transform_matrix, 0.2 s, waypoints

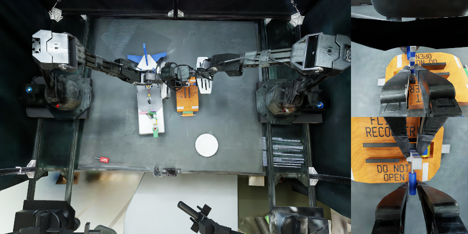R 70 -108 58, 0 20 -98, 100 8 2, 10. L 65 -49 69, 6 -92 -40, -100 -6 0, 6. Camera -248 -16 963, 18 0 -98, 3 -100 0
right matrix: -0.078 0.997 0.001 0.070 0.977 0.076 0.198 -0.108 0.198 0.017 -0.980 0.058; gripper: 0.010
left matrix: 0.024 -0.998 0.055 0.065 -0.396 -0.060 -0.916 -0.049 0.918 0.000 -0.397 0.069; gripper: 0.006

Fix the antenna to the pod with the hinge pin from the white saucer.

right matrix: -0.061 0.998 0.011 0.068 0.978 0.057 0.198 -0.103 0.197 0.023 -0.980 0.063; gripper: 0.000
left matrix: 0.024 -0.998 0.055 0.066 -0.396 -0.060 -0.916 -0.050 0.918 0.000 -0.397 0.069; gripper: 0.000
